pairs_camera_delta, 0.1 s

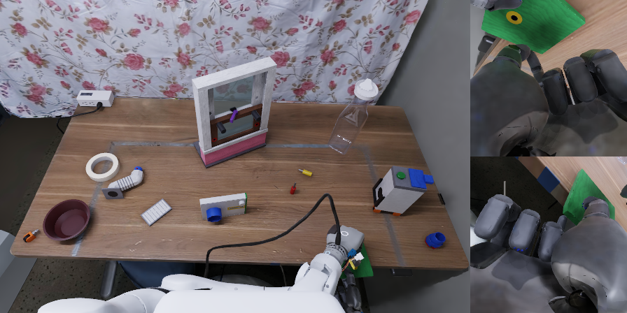R 338 362 943, -6 -81 59, 1 -59 -81, 36, tips -40 -146 233, -38 -191 235, -13 -144 135, 8 -147 132, 29 -154 129. L 378 300 924, 34 59 73, 20 -81 56, 0, tips -50 161 218, -53 167 219, -25 147 126, -5 153 128, 13 161 121. Camera 968, 2 -59 -81

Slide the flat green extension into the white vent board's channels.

R: position x=-1 y=-3 z=+1 rotation rx=+0.2 ry=-0.1 rz=-0.1 grip=-1 | L: position x=+0 y=+0 z=+0 thumb thumb_x=+0 thumb_y=-1 thumb_z=+0 index index_x=+0 index_y=+0 index_z=+0
